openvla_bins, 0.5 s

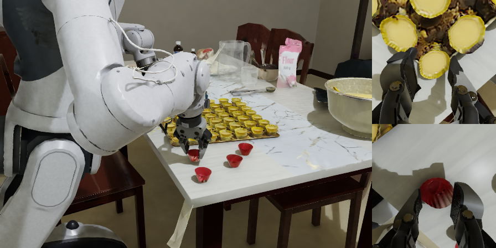R 24 76 952, 11 75 65, 95 11 -28, 38. L -102 -78 1321, 29 94 18, -53 31 -79, 36. Camera 450, 0 -93 -37

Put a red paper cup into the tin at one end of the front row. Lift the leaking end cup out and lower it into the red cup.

124 92 129 127 124 127 72 128 114 124 128 128 128 69
